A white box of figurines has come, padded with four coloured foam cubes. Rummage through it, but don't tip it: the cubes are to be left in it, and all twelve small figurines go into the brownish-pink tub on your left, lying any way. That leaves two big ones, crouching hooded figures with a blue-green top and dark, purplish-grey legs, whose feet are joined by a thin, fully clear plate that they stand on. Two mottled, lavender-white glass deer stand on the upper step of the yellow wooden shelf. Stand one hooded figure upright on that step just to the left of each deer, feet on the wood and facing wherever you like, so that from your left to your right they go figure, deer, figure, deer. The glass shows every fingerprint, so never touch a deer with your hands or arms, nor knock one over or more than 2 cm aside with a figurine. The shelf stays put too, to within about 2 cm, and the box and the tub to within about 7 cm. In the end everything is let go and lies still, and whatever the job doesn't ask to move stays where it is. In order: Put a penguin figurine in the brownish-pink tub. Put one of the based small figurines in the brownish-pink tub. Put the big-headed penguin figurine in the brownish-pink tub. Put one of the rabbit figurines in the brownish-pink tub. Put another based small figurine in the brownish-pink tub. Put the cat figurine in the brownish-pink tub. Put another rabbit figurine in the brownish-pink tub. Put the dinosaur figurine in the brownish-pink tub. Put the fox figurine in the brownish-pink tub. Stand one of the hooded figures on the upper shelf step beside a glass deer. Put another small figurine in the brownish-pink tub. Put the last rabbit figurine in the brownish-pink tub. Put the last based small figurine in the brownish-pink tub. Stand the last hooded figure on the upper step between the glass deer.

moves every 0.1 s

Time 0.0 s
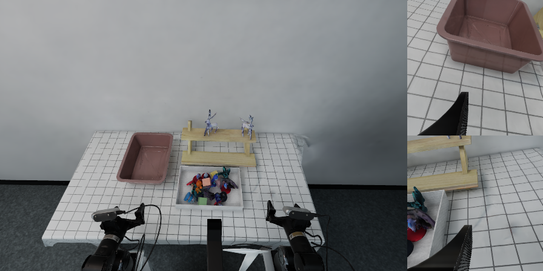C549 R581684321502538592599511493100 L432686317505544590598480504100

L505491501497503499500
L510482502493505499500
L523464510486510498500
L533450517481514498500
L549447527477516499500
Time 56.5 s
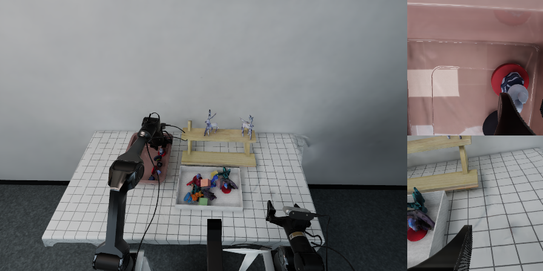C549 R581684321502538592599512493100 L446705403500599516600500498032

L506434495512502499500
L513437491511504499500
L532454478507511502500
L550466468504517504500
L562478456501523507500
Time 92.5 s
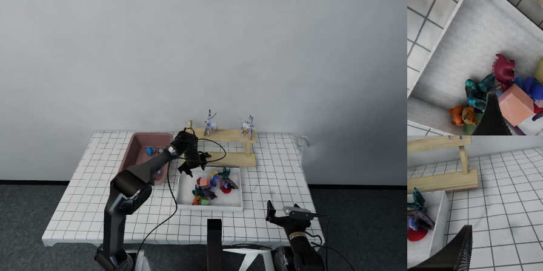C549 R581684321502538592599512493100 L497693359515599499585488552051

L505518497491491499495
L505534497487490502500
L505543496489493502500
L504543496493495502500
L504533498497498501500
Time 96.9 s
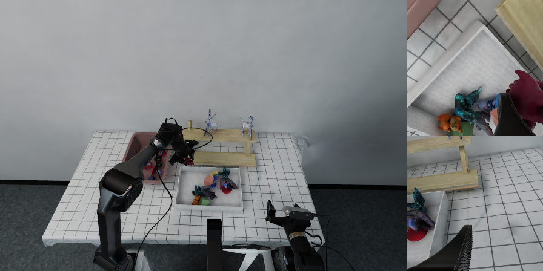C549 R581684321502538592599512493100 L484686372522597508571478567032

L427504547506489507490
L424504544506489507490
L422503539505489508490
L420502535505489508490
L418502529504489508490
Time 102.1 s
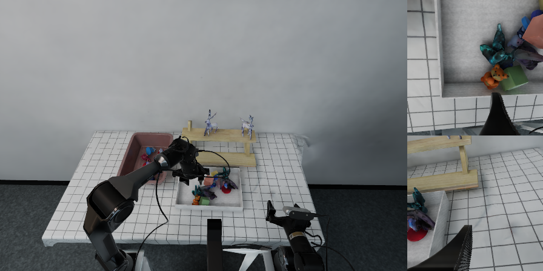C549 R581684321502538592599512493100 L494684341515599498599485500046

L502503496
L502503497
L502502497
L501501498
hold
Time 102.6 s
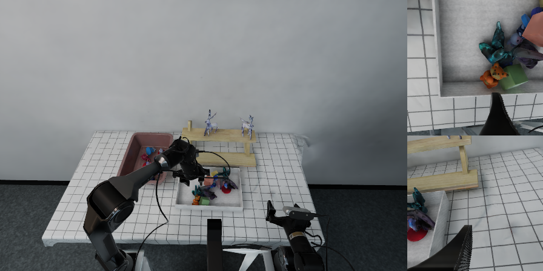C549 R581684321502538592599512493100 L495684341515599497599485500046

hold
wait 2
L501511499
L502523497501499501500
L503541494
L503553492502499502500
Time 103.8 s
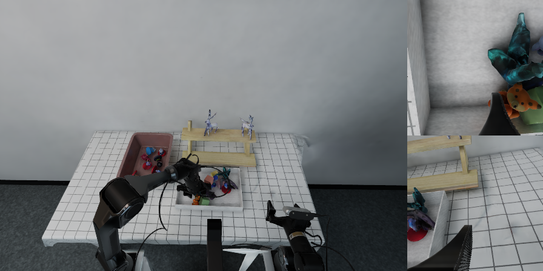C549 R581684321502538592599512493100 L497708337514599498599486500046

L500506501
L499501501500499501460
L499500501500499501460
L499500501500499501469
L499500501500500501472
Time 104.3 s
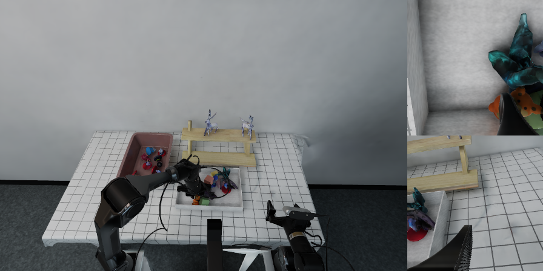C549 R581684321502538592599512493100 L497709337514599498599486500029

L499500501500500501472
L499500501500500500472
L499493503
L499486505
L499477508
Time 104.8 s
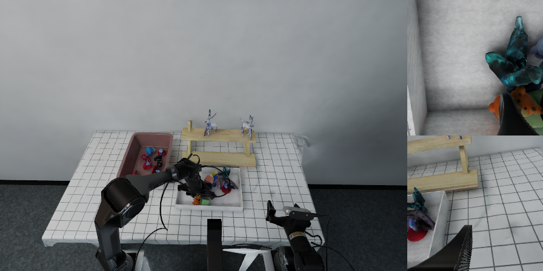C549 R581684321502538592599512493100 L498707338514599498599486500029

L499470509
L498462508
L498455506502500499490
L497449503503500498490
L497445501503499498490
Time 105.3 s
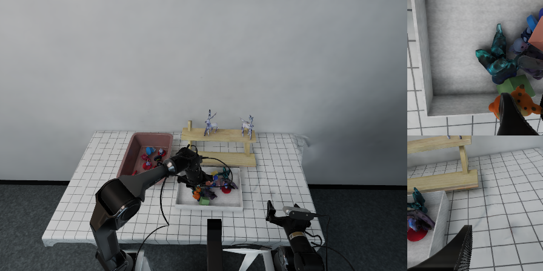C549 R581684321502538592599512493100 L498693341514599499599486499029

L497453500502499498490
L496462500
L496477500
L497487500
L497492500
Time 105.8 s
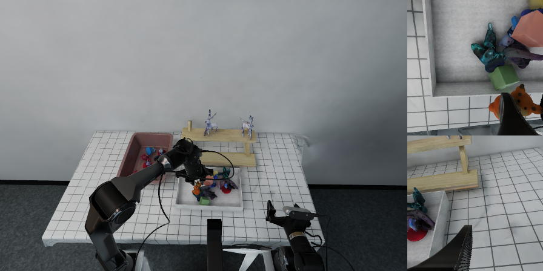C549 R581684321502538592599512493100 L498683341515599500599485500029

L498492501
L498493501
L498493501
L498494501
L499496500
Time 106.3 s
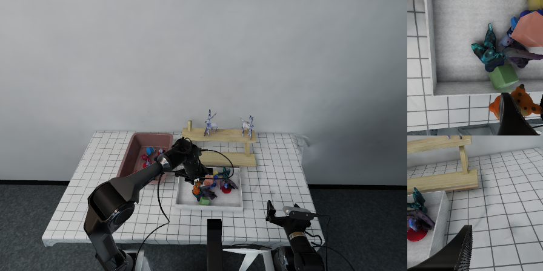C549 R581684321502538592599512493100 L498681341515599500599485500029

L499498500
hold
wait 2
L494500507501497500490
L487500514501493500490
L472500527501486500490
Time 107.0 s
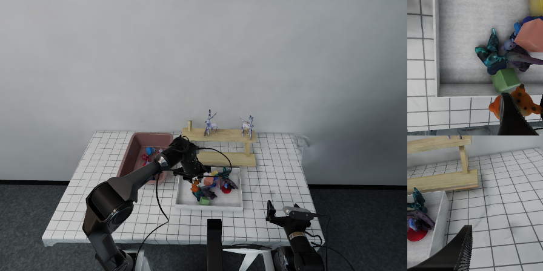C549 R581684321502538592599512493100 L495681343516599501599484505029

L460500537501480501490
L447499544501474501490
L439499547502471501490
L432499545502469501490
L429499541502469502490
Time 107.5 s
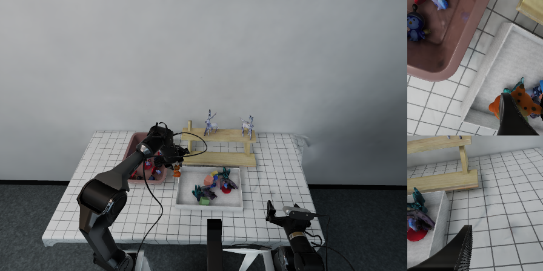C549 R581684321502538592599512493100 L471680361512599509590485541029

L426500536502469502490
L424500531501470501490
L423502525501470501490
L422503521501470501490
L434515515500475502490
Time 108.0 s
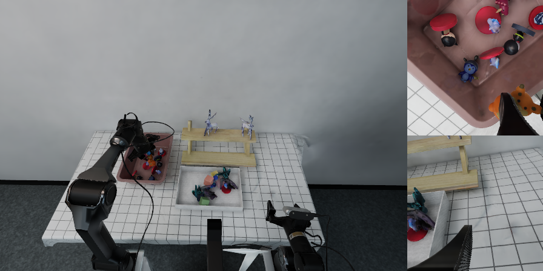C549 R581684321502538592599512493100 L439679371505599515564486575029

L447526512500480502490
L468544509499488501490
L484558506498494500490
L494559504497497500490
L498553504
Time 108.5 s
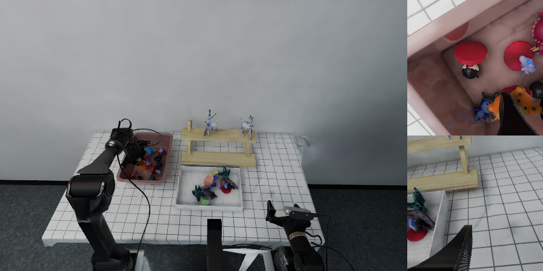C549 R581684321502538592599512493100 L428695373501599513553489584029

L500541503
L501533503
L501522502
L501513501
L501509501500500500515
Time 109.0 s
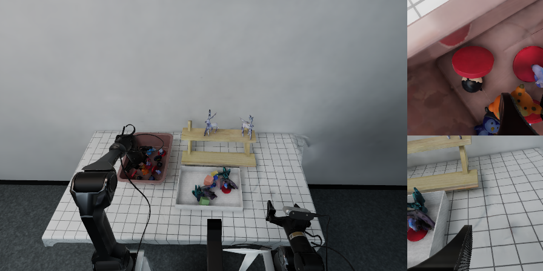C549 R581684321502538592599512493100 L428703374501599513552488584030

L501507500499500500515
L501507500499500500512
L501507500
L501506500
L500504500
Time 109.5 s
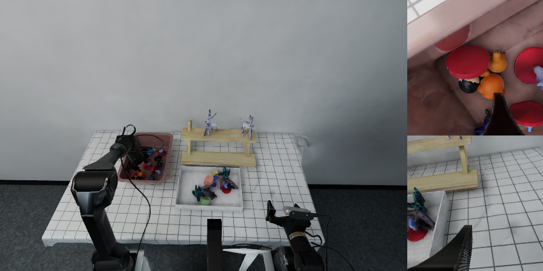C549 R581684321502538592599512493100 L428705374501599513552489585042

L500503500
hold
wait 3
L500490499
L500479498
L500460498
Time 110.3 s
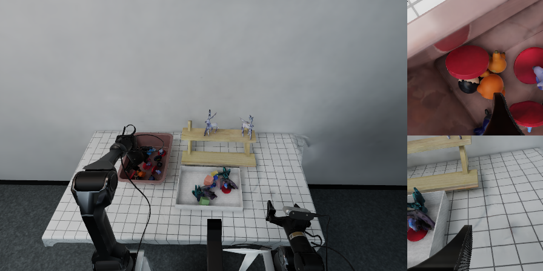C549 R581684321502538592599512493100 L428703374501599512552489585042

L500443498
L514444495500497495500
L527453491498494491500
L552473485494488483493
L574486481491484476493
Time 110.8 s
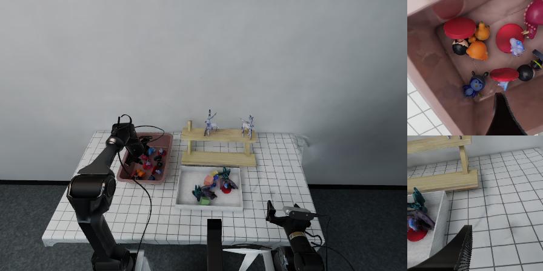C549 R581684321502538592599512493100 L437687372510599510543487589038

L587496476486481473500
L590502472482479472500
L590506467477478474500
L588509464472478475500
L582509462470479478500
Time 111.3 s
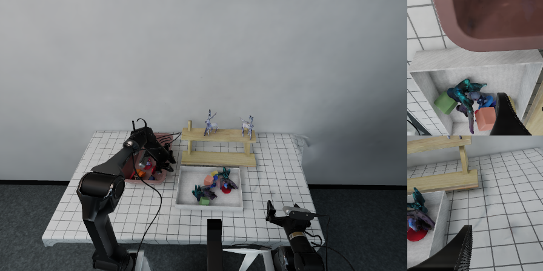C549 R581684321502538592599512493100 L471690362542590494510501599036

L575506461470480481500
L557502468475485486500
L543500476480489490500
L524498486488494494500
L512497491493497497500
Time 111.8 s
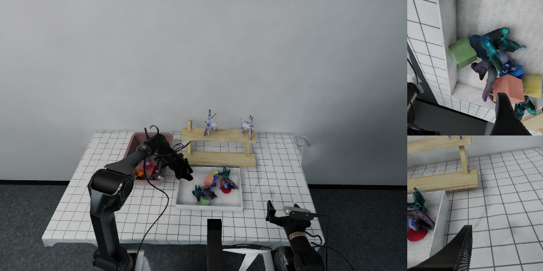C549 R581684321502538592599512493100 L490692354557580481494527596036

L506497494497499498500
L504497495
L504497495
L504496496
L503497496
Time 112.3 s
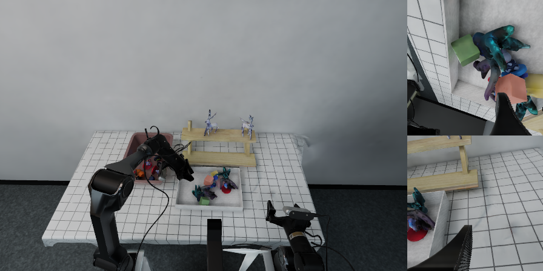C549 R581684321502538592599512493100 L491692353558579481493528596036

L502498497
L501498498
L500498498
L500498499
hold
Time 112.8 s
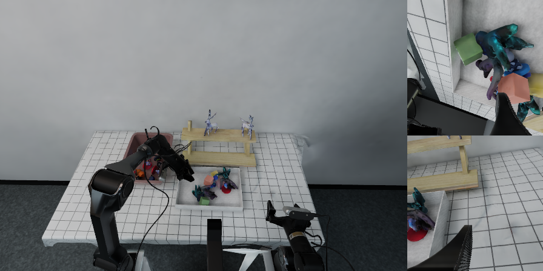C549 R581684321502538592599512493100 L491692352558579480493529595036

hold
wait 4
L504506497499500502500
L508513494499500505500
L514524489498499508500
L517535487498498510500
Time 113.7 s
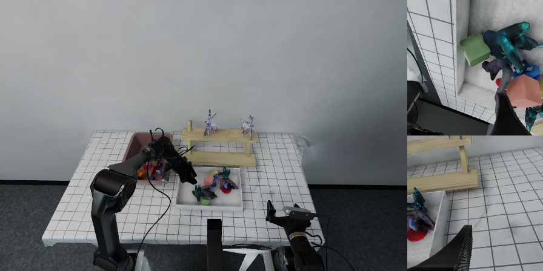C549 R581684321502538592599512493100 L495694349555580478494530595036

L517540489499498508500
L516541492500498506500
L512534497500498504500
L510528499
L508523500
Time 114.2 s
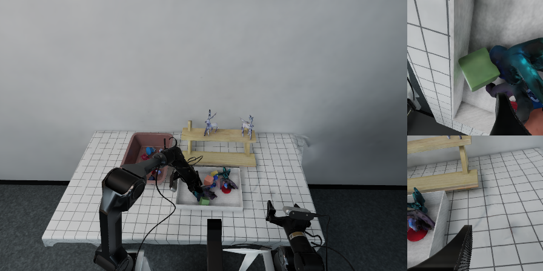C549 R581684321502538592599512493100 L501705345550584477491531595036

L507520500
L504515501
L502511501
L500508502501499500465
L500508502501500500465
